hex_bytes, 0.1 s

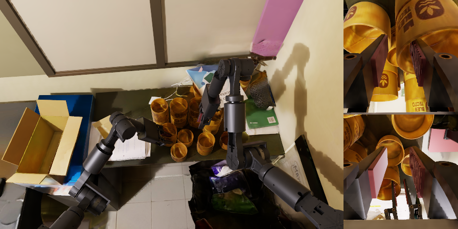R 108 1035 523, -14 99 -7, 8 -6 -100, 27. L -38 1166 505, 52 84 13, -18 -5 98, 27. Camera 1270, -2 88 48, 100 2 0

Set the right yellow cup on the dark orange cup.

7BD80E84183387472FAAE7FE7ED7A88098097FFAC7
